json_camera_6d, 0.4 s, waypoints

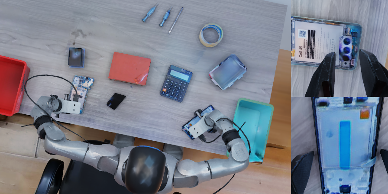R 243 108 1481, -14 15 98, -60 -80 4, 81. L -310 43 1453, 34 11 93, -13 99 -7, 25. Camera 1498, 0 -5 -100
{"right": {"position": [0.243, 0.108, 1.481], "rotation": [-0.788, 0.581, -0.206, -0.599, -0.799, 0.039], "gripper": 0.081}, "left": {"position": [-0.310, 0.043, 1.453], "rotation": [0.931, 0.097, -0.352, -0.128, 0.990, -0.065], "gripper": 0.025}}

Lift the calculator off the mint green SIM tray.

{"right": {"position": [0.244, 0.102, 1.460], "rotation": [-0.814, 0.538, -0.220, -0.559, -0.828, 0.042], "gripper": 0.082}, "left": {"position": [-0.304, 0.040, 1.431], "rotation": [0.932, 0.083, -0.352, -0.113, 0.991, -0.065], "gripper": 0.000}}
